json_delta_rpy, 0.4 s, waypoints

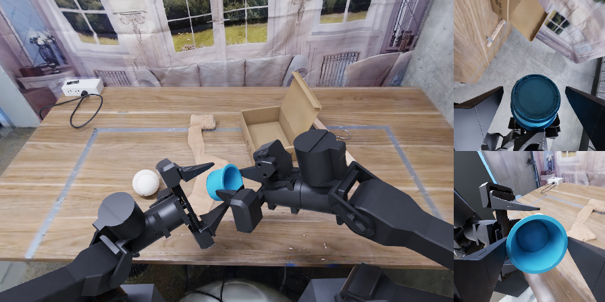R 174 -3 232, 44 81 -39, 80 -55 -26, 71. L 185 26 211, 53 -84 9, 43 36 83, 86. Camera -139 7 658, 68 0 -73, -2 -100 -2

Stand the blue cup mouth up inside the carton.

{"right": {"position": {"x": 56.0, "y": -66.5, "z": 11.3}, "rotation": {"roll": -15.5, "pitch": -5.8, "yaw": -6.8}, "grip": 0.35}}
